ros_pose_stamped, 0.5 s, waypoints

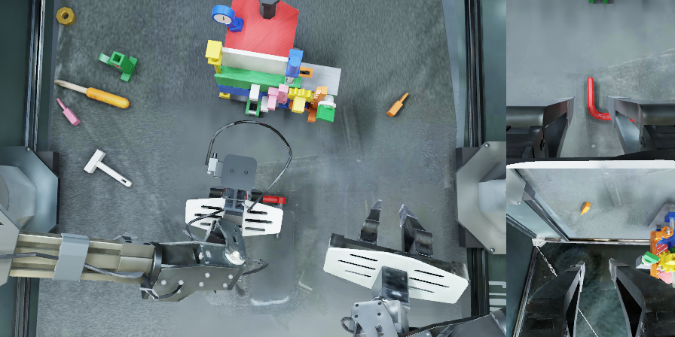R -18 -181 216, 64 -27 -72, 23 96 -15, 25. L 17 33 45, 50 -4 -86, -12 -99 -2, 31. Camera 2 -2 719, 8 1 -100, -1 -100 -1
right_pose: {position: {x: -0.0182, y: -0.1811, z: 0.2159}, orientation: {x: 0.080, y: 0.925, z: -0.113, w: 0.354}}
right_gripper: {position: 0.0246}
left_pose: {position: {x: 0.0173, y: 0.0333, z: 0.0447}, orientation: {x: 0.964, y: -0.059, z: 0.261, w: 0.005}}
left_gripper: {position: 0.0314}

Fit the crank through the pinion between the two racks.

right_gripper: {position: 0.0254}
left_pose: {position: {x: 0.0300, y: 0.0339, z: 0.0238}, orientation: {x: 0.964, y: -0.057, z: 0.261, w: 0.002}}
left_gripper: {position: 0.0323}
